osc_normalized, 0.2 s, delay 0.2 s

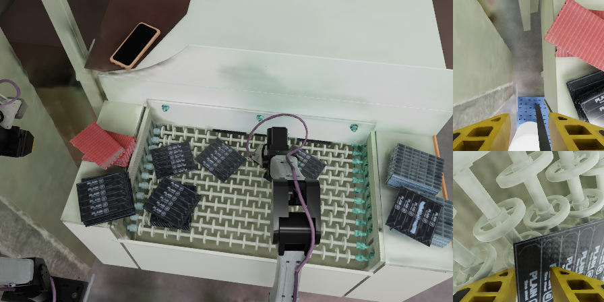R 456 -289 131, 41 -19 -89, 80 -40 45, 25. L 273 361 418, 44 1 -90, 0 -100 -1, 29. Camera -147 -201 1213, 51 8 -86, 15 -99 0

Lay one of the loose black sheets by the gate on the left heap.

[-0.007, 0.008, 0.004, -0.006, -0.011, 0.000, 0.54, 0.000, 0.000, 0.000, 0.000, 0.000, 0.000, 0.37]
